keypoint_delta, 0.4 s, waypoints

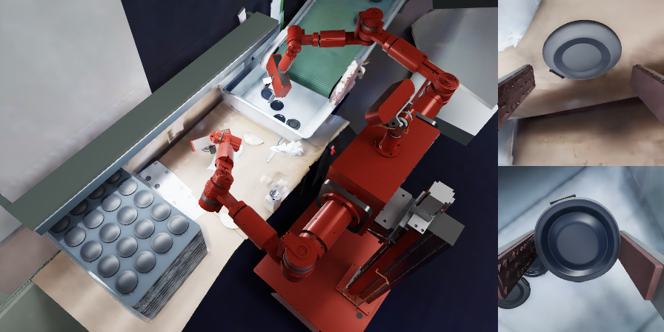R 85 1149 1103, -27 95 14, -24 -21 95, 64. L -187 1253 913, -24 82 52, -91 -1 -41, 83. Camera 1281, 0 85 53, 100 0 0

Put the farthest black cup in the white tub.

R499524500497497509503502490 L501512500504501502496501498
